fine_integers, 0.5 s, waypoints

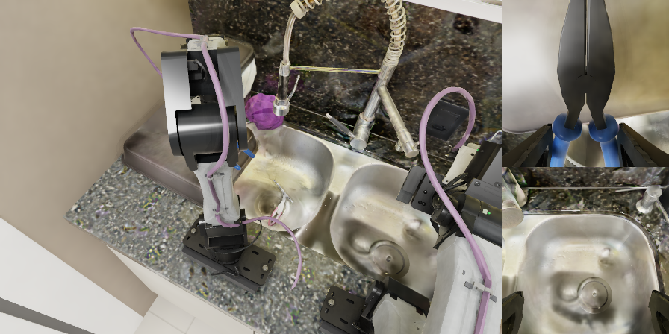R 232 -168 358, 71 0 -71, 0 -100 0, 89. L 210 302 269, -2 -2 -100, 97 -24 -1, 44. Camera -200 -4 876, 51 27 -82, 47 -88 0
23220,-16791,35753,-28990,-53,-12043,8948,20997,30234,26936,24702,19323,-478,4431

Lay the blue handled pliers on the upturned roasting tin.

23218,-16790,35751,-28986,-73,-12041,8926,21783,38550,26222,22938,21443,-330,0
